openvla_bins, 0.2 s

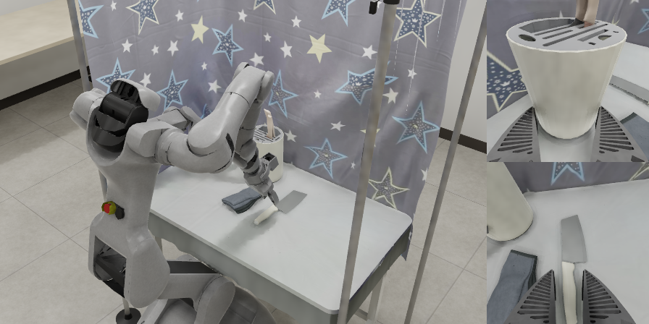R 102 141 2042, 30 51 80, 72 43 -54, 50. L 30 -13 2257, 78 47 41, 9 56 -82, 112. Camera 1345, 0 -83 -56

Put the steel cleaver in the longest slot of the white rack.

128 131 130 129 128 123 110 128 128 128 128 128 128 232
